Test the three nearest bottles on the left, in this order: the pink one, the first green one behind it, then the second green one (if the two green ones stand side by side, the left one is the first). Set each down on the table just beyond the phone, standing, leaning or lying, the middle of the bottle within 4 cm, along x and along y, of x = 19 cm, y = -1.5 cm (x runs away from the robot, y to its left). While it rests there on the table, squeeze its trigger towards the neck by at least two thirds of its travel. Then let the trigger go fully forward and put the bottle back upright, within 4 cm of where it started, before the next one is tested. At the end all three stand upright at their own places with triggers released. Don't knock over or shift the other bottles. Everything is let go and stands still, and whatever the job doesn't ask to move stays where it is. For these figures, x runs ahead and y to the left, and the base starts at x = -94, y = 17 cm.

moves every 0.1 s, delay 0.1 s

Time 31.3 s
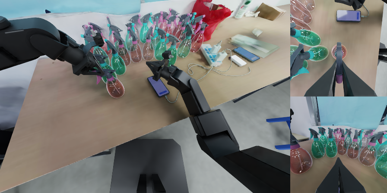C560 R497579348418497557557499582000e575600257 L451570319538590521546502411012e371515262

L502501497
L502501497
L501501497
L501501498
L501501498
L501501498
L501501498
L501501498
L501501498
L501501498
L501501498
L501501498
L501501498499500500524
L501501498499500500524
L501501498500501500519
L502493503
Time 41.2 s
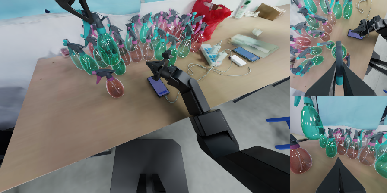C560 R497579348418497557557499582000e575600257 L452532340531591529569500427012e382493273

L545491507501493501490
L536489502502498501490e524478518
L530494506502496500490e523481516
L528499511502491501490
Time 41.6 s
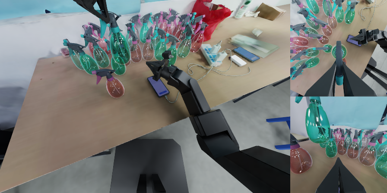C560 R497579348418497557557499582000e575600257 L464533343529591531575499434012e389490281

L538504513501492501490
L530502507501496501490
L523508511500496500490
L520516517500492500490
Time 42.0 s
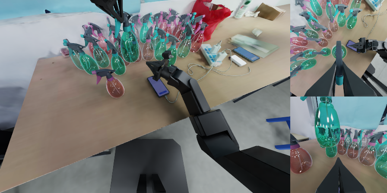C560 R497579348418497557557499582000e575600257 L475534347525590536582501442012e399487289

L528522519499491501490
L523513512499495501490
L518513515500496500490
L515517520501493500490
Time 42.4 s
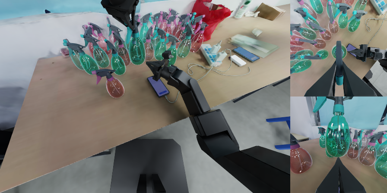C560 R497579348418497557557499582000e575600257 L483542352521591537587500450012e408490296

L519526522500492501490
L517517514500496501490e522513515
L513516514500496500490e517515512
L512521517500494499490
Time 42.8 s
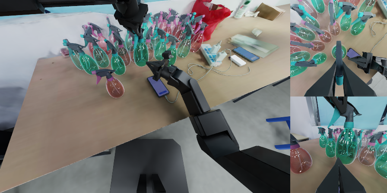C560 R497579348418497557557499582000e575600257 L487552358517591538591501458012e415495302

L516525520501494499490
L514515512
R489501503 L508514510
R480501506 L505513512502497500490
